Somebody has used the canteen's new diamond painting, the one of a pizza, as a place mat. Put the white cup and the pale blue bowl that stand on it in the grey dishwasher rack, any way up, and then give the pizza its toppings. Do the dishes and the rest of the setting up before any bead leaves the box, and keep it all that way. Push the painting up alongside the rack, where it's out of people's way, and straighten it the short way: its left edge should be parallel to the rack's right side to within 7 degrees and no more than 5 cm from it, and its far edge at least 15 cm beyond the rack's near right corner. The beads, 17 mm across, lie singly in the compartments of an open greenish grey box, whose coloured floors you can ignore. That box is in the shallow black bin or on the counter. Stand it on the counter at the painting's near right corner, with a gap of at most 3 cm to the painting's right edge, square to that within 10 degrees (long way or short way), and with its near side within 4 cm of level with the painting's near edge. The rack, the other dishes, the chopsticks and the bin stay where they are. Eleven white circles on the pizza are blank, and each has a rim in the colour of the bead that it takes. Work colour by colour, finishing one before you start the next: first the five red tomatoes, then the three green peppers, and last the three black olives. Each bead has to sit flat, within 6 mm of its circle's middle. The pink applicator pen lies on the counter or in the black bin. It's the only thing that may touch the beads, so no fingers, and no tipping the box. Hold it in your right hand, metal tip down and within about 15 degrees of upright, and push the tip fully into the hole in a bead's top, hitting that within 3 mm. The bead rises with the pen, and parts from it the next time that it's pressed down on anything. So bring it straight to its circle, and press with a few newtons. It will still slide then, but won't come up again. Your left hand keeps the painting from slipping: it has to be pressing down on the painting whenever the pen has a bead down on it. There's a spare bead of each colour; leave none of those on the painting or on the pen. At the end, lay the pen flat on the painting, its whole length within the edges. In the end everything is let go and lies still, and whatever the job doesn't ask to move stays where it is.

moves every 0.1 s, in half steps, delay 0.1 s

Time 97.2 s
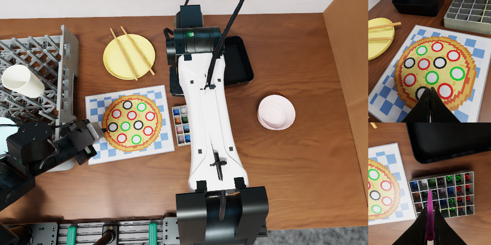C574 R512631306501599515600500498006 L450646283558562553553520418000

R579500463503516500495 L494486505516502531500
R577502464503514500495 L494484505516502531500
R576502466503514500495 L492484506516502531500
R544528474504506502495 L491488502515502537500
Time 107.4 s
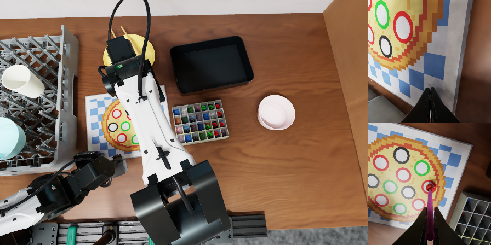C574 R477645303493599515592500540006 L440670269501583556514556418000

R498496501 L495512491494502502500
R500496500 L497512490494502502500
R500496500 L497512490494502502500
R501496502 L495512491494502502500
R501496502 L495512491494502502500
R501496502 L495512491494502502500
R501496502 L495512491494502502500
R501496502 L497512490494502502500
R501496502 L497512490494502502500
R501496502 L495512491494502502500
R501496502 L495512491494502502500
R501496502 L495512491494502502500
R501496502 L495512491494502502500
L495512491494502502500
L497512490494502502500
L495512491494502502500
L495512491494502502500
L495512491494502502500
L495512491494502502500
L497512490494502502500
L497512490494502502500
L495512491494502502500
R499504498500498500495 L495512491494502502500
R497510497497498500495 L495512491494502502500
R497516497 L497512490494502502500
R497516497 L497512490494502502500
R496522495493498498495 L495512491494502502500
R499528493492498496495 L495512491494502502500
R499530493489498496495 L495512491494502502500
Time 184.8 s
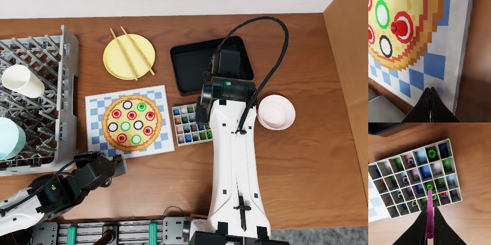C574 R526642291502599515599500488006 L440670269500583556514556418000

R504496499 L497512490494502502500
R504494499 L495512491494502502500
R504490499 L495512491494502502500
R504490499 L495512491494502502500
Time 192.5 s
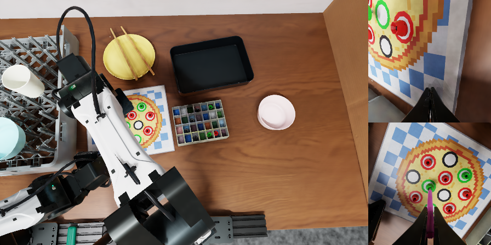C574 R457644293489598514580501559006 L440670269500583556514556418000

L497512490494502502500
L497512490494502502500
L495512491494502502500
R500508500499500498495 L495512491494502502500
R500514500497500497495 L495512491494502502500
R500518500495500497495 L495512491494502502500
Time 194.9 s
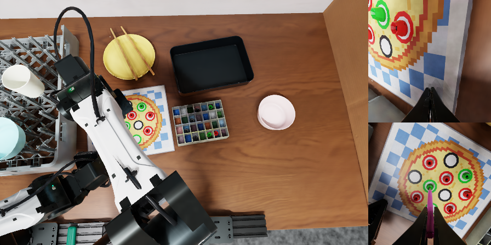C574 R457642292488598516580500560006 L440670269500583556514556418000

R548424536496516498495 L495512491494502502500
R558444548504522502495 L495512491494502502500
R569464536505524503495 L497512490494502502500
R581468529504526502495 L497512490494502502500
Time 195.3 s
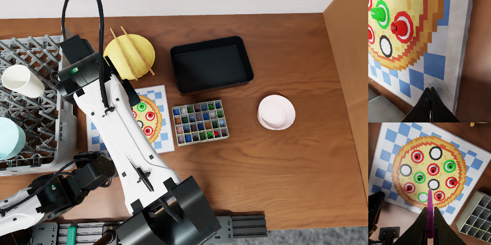C574 R465634295492599513585500553006 L440670269500583556514556418000

R592470523504530502495 L495512491494502502500
R597470516505530503495 L495512491494502502500
R600468513507530502495 L495512491494502502500
R598462515511530504495 L497512490494502502500
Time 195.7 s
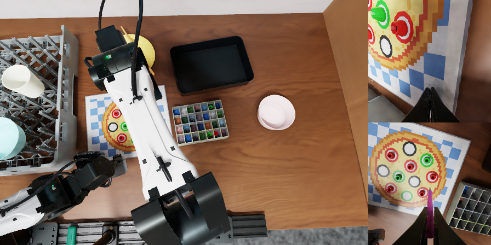C574 R480636300495599511593500538006 L440670269500583556514556418000

R595460514511530504495 L497512490494502502500
R597462513511530504495 L495512491494502502500
R595464514510530502495 L495512491494502502500
R595466514510530502495 L495512491494502502500
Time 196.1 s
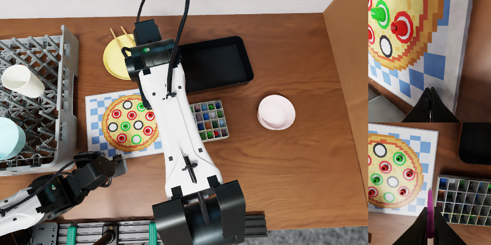C574 R495635303497599512597500522006 L440670269500583556514556418000

R595466514511530501495 L497512490494502502500
R595466514511528501495 L497512490494502502500
R594468513511528501495 L495512491494502502500
R595468514510528499495 L495512491494502502500
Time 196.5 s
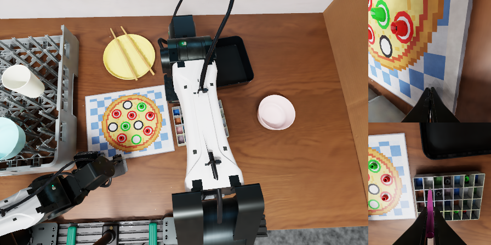C574 R510635305499599513600500506006 L440670269500583556514556418000

R597468516510528499495 L495512491494502502500
R595468520510528499495 L495512491494502502500
R590470524510526499495 L495512491494502502500
R566470523510518499495 L497512490494502502500
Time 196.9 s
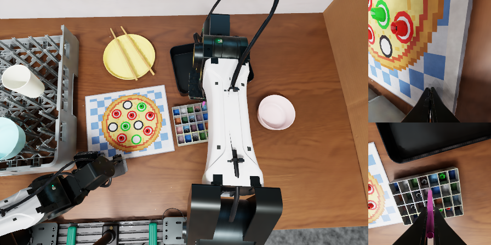C574 R523636306501599513600500492006 L440670269500583556514556418000

R537476516510510499495 L497512490494502502500
R513480513510504499495 L495512491494502502500
R507494512510502499495 L495512491494502502500
R508506506507502499495 L495512491494502502500
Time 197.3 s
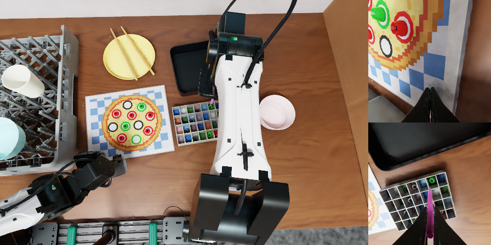C574 R528636308502599515599500487006 L440670269500583556514556418000

R507514496 L497512490494502502500
R507504496 L497512490494502502500
R509500498 L495512491494502502500
R508500501 L495512491494502502500
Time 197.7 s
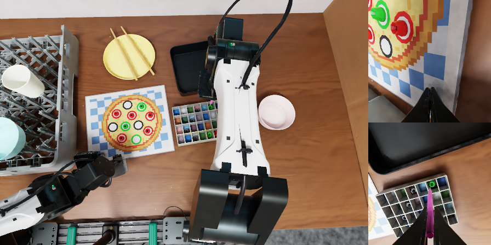C574 R528640308502599516599500487006 L440670269500583556514556418000

R507504499 L495512491494502502500
R507504499 L497512490494502502500
R508504501 L497512490494502502500
R508504501 L495512491494502502500
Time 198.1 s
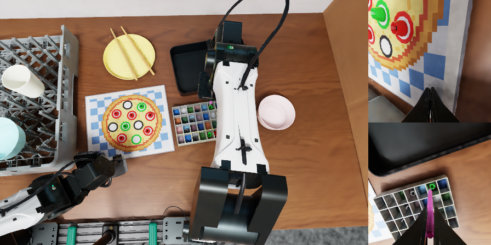C574 R528643309502599517599500487006 L440670269500583556514556418000

R507500499 L495512491494502502500
R507494499 L495512491494502502500
R507490499 L495512491494502502500
R507490499 L497512490494502502500
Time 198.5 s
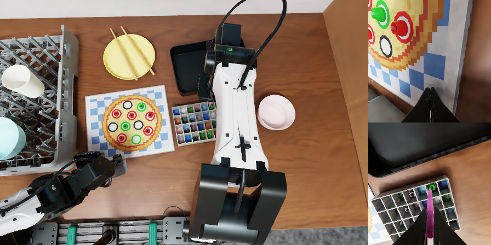C574 R528644309502599516599501487006 L440670269500583556514556418000

R508490501 L497512490494502502500
R508490501 L495512491494502502500
R507490499 L495512491494502502500
R507490499 L495512491494502502500
R507490499 L497512490494502502500
R506490501 L497512490494502502500
R503490500 L495512491494502502500
R501490502 L495512491494502502500
R500490500 L495512491494502502500
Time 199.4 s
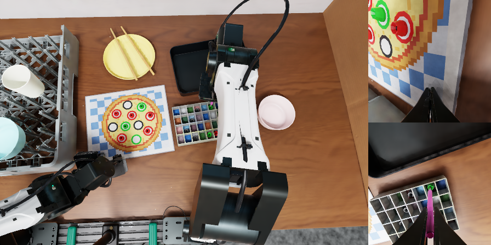C574 R529644308502599516599501486006 L440670269500583556514556418000

R498490501 L497512490494502502500
R498490501 L497512490494502502500
R498492501 L495512491494502502500
R498492501 L495512491494502502500
R498492501 L495512491494502502500
R498496501 L495512491494502502500
L495512491494502502500
L497512490494502502500
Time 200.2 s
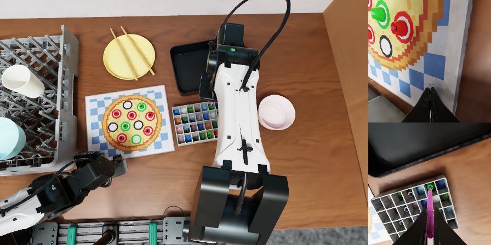C574 R529643308502599517599501486006 L440670269500583556514556418000

L497512490494502502500
L495512491494502502500
L495512491494502502500
R501496504 L495512491494502502500
R502494506 L497512490494502502500
R502494506 L497512490494502502500
R501496507 L495512491494502502500
R501498504 L495512491494502502500
R501498504 L495512491494502502500
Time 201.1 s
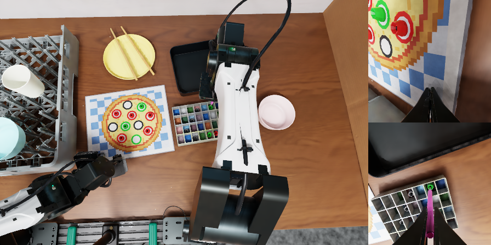C574 R529643308502599517599500487006 L440670269500583556514556418000

R501498504 L497512490494502502500
R501498504 L495512491494502502500
L495512491494502502500
L495512491494502502500
L497512490494502502500
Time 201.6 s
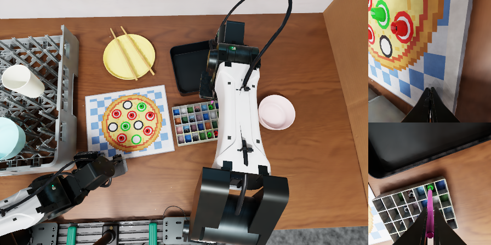C574 R529642309502598518599500487006 L440670269500583556514556418000

R500504500 L497512490494502502500
R500504500 L495512491494502502500
R500504500 L495512491494502502500
R500504500 L495512491494502502500
L497512490494502502500
L497512490494502502500
L495512491494502502500
L495512491494502502500
L495512491494502502500
L495512491494502502500
L497512490494502502500
L497512490494502502500
L495512491494502502500
L495512491494502502500
L495512491494502502500
L497512490494502502500
L497512490494502502500
L495512491494502502500
L495512491494502502500
R502510499497500500495 L495512491494502502500
R502516499496500501495 L495512491494502502500
R502522499493500501495 L495512491494502502500
R502518499 L497512490494502502500
R502516499 L497512490494502502500
R502514499496500501495 L495512491494502502500
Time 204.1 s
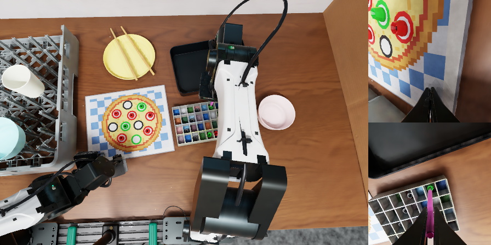C574 R529645309501599514599500487006 L440670269500583556514556418000

R503518497 L495512491494502502500
R503518497494500499495 L495512491494502502500
R503514497 L497512490494502502500
R503514497 L497512490494502502500
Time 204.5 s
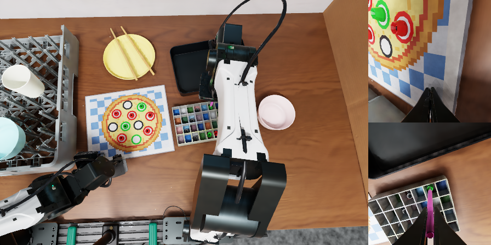C574 R529646309501599513599501487006 L440670269500583556514556418000

R503514497 L495512491494502502500
R503514497 L495512491494502502500
R503514497 L495512491494502502500
R502514496 L497512490494502502500
R502514496 L497512490494502502500
R502514496 L495512491494502502500
R502514496 L495512491494502502500
R503488495503500500495 L495512491494502502500
R502460493509500498495 L497512490494502502500
R502452490512502498495 L495512491494502502500
R503442487514502498495 L495512491494502502500
R501432486517502496495 L495512491494502502500
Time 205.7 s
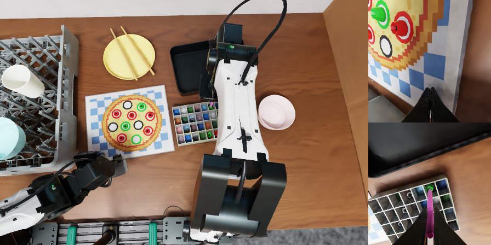C574 R529645309501599514599501487006 L440670269500583556514556418000

R500428484517500496495 L497512490494502502500
R497424484520500496495 L497512490494502502500
R497422487523500496495 L495512491494502502500
R467430483509490498495 L495512491494502502500
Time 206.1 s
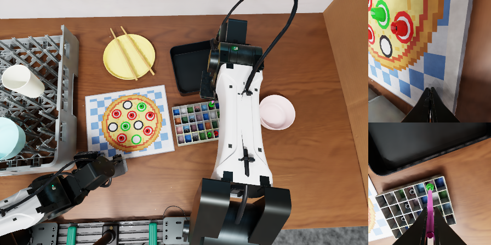C574 R529636308503598522599500487006 L440670269500583556514556418000

R438444479490482501495 L495512491494502502500
R444460489493482501495 L497512490494502502500
R436476496503478500495 L497512490494502502500
R432492478502476499495 L495512491494502502500
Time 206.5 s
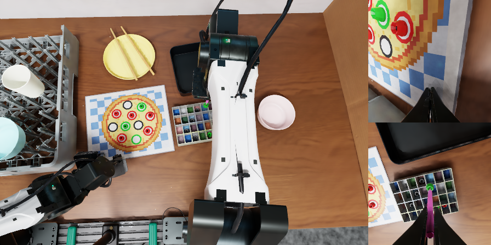C574 R522630305501598517600500494006 L440670269500583556514556418000

R415496464500470500495 L495512491494502502500
R437496464503476500495 L495512491494502502500
R440490462506478501495 L497512490494502502500
R433488460506474501495 L495512491494502502500
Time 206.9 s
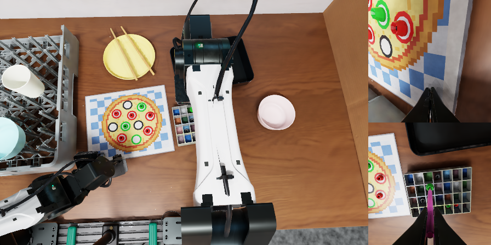C574 R512632302499599515600500506006 L440670269500583556514556418000

R415490451506470501495 L495512491494502502500
R437490462506476501495 L495512491494502502500
R438490460504478502495 L497512490494502502500
R434492458504476502495 L497512490494502502500
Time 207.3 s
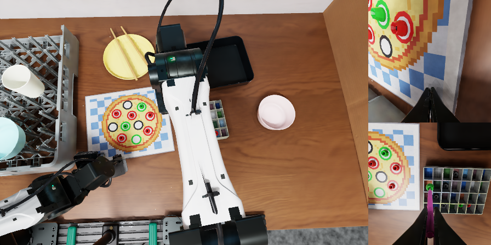C574 R501632298497599515598500520006 L440670269500583556514556418000

R418496451504470502495 L495512491494502502500
R440494462505478503495 L495512491494502502500
R441492461505478503495 L495512491494502502500
R436494457505476503495 L497512490494502502500
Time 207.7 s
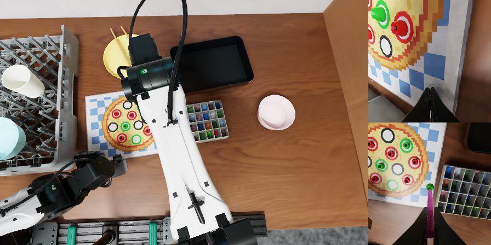C574 R490633293495599514594500533006 L440670269500583556514556418000

R419496450504470502495 L497512490494502502500
R443494459504480502495 L495512491494502502500
R445494459504480502495 L495512491494502502500
R439496457504478502495 L495512491494502502500
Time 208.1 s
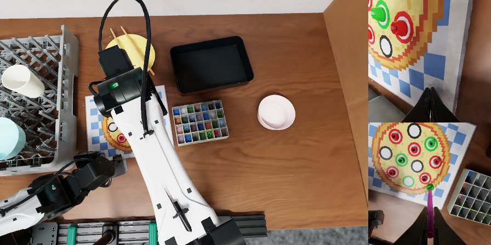C574 R479634288493599514588500547006 L440670269500583556514556418000

R429498452503474503495 L495512491494502502500
R447498461503482503495 L497512490494502502500
R468516474501490502495 L497512490494502502500
R482530484 L495512491494502502500
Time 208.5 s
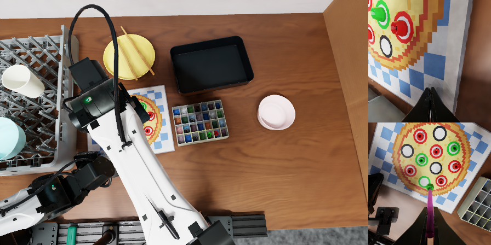C574 R468634284490598514582500558006 L440670269500583556514556418000

R489540483 L495512491494502502500
R492538481497498500495 L495512491494502502500
R496536483 L497512490494502502500
R499530483 L497512490494502502500
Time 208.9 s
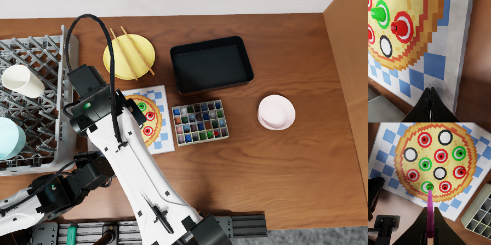C574 R466639284489598515580500560006 L440670269500583556514556418000

R500528482 L495512491494502502500
R500526482 L495512491494502502500
R500526482 L495512491494502502500
R499528483 L497512490494502502500
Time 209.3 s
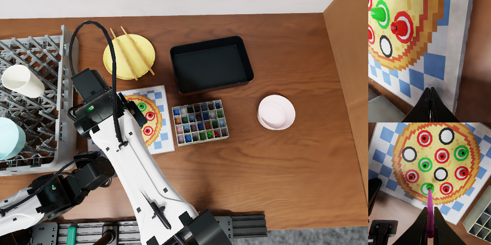C574 R466642284488598516580500560006 L440670269500583556514556418000

R499522483 L497512490494502502500
R500516482 L495512491494502502500
R500510482 L495512491494502502500
R499508483 L495512491494502502500
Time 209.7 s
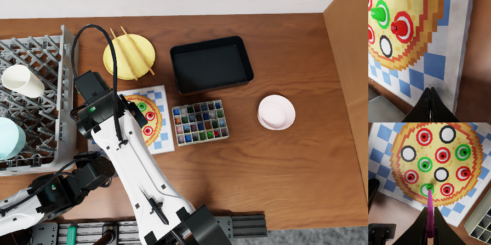C574 R466644284489598515580500560006 L440670269500583556514556418000

R499508483 L495512491494502502500
R499508483 L495512491494502502500
R498506486 L497512490494502502500
R499498493 L497512490494502502500
R500494497 L495512491494502502500
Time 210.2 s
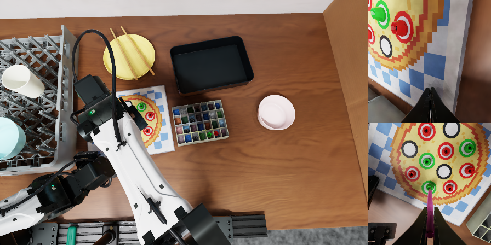C574 R466646282490599513580500560006 L440670269500583556514556418000

R499492498 L495512491494502502500
R499494498 L495512491494502502500
R500492500 L497512490494502502500
R500494500 L497512490494502502500
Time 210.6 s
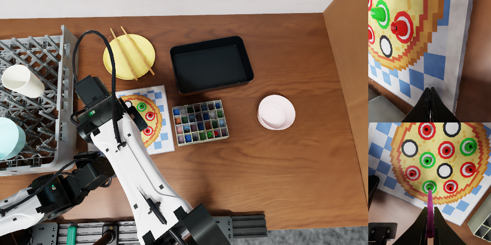C574 R466646282490599513580500559006 L440670269500583556514556418000

R500494500 L495512491494502502500
L495512491494502502500
L495512491494502502500
L495512491494502502500
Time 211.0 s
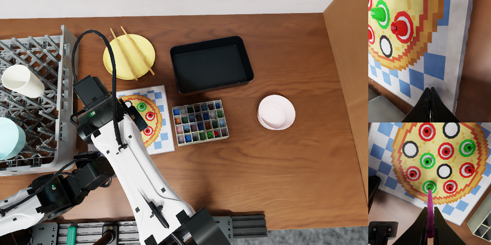C574 R466645282489598514580500560006 L440670269500583556514556418000

L495512491494502502500
R502508499497500497495 L497512490494502502500
R502512499496500495495 L497512490494502502500
R502518496493500495495 L495512491494502502500
R502518496493500495495 L495512491494502502500
R503524497492500494495 L495512491494502502500
R502530496491500492495 L497512490494502502500
R502532496491500492495 L497512490494502502500
R503528497491500492495 L495512491494502502500
R503524497492500494495 L495512491494502502500
R503522497493500495495 L495512491494502502500
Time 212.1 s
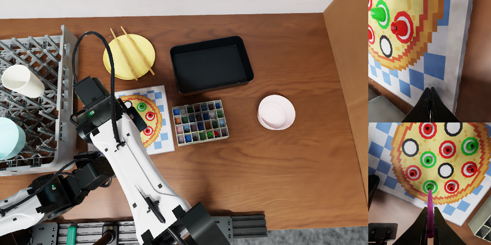C574 R466646282490599513580500560006 L440670269500583556514556418000

R503520497493500495495 L497512490494502502500
R503520497493500495495 L497512490494502502500
R503518497493500495495 L495512491494502502500
R504516499495500497495 L495512491494502502500
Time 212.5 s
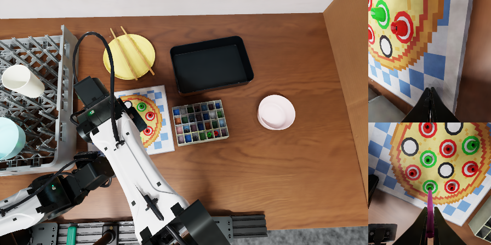C574 R466647282491599512580500560006 L440670269500583556514556418000

R503510500 L495512491494502502500
R502510499 L497512490494502502500
R503510500 L495512491494502502500
R501474502507500505495 L495512491494502502500
R500436503517500512495 L495512491494502502500
R501412502525500518495 L497512490494502502500
R501396502531500521495 L497512490494502502500
